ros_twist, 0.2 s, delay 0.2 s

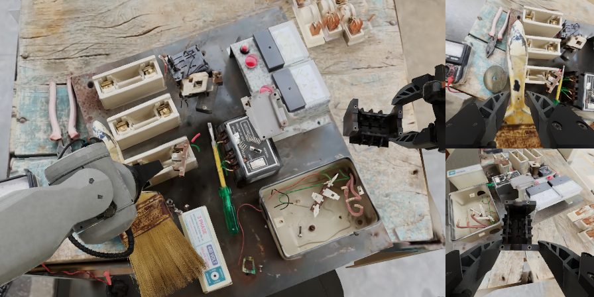R 318 -419 117, 25 53 -81, 90 -44 -1, 64. L 372 69 135, 25 -5 -97, 12 -99 8, 28. Camera 149 -19 946, 27 -10 -96, -35 -94 0

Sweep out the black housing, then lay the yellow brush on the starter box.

right_twist: {linear: {x: 0.024, y: 0.055, z: 0.003}, angular: {x: 0.08, y: -0.04, z: 0.21}}
right_gripper: {position: 0.023}
left_twist: {linear: {x: 0.020, y: -0.045, z: 0.032}, angular: {x: -0.23, y: -0.11, z: -0.16}}
left_gripper: {position: 0.000}
